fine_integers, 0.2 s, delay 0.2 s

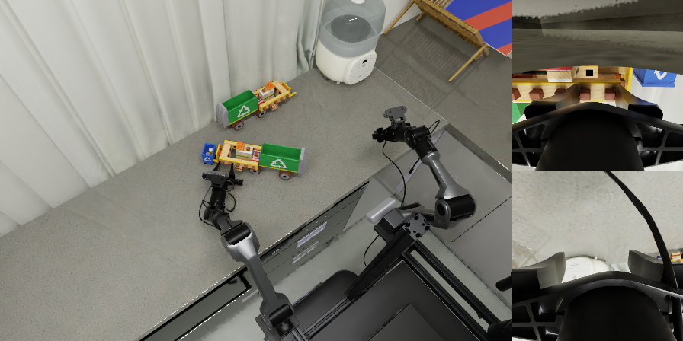R 269 -421 198, 62 -25 -74, 37 93 0, 77. L 573 132 69, 67 -74 2, 74 67 -1, 45. Camera -135 486 1302, 43 -30 -85, -58 -81 0
26928,-42119,19786,4569,23687,-1735,7733,57262,13161,6870,6383,14567,-6610,4526

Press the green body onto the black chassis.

26934,-42113,19796,4567,23685,-1731,7824,58245,13926,6990,6377,14739,-6423,0
